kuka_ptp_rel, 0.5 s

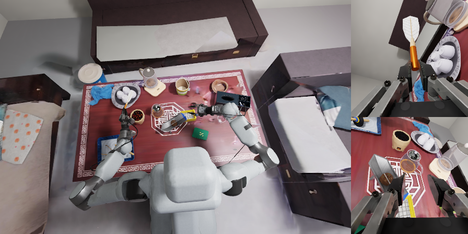R joints -37 36 1 100 18 -6 -55, 496 -93 292, 32 79 -52, 92 -12 38, 40. L joints 73 -27 -6 -107 -2 17 -31, 545 389 267, 99 11 -13, -7 -48 -88, 12. Camera 0 40 1411, 37 -2 -93, -7 -100 0

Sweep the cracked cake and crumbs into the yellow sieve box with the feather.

R: PTP_REL {A1 -0.03, A2 -0.04, A3 0.11, A4 -0.04, A5 -0.07, A6 -0.11, A7 0.11}
R: GRIP(39.9)
L: PTP_REL {A1 -9.09, A2 0.70, A3 13.17, A4 -4.19, A5 34.61, A6 6.52, A7 12.80}
L: GRIP(0.0)
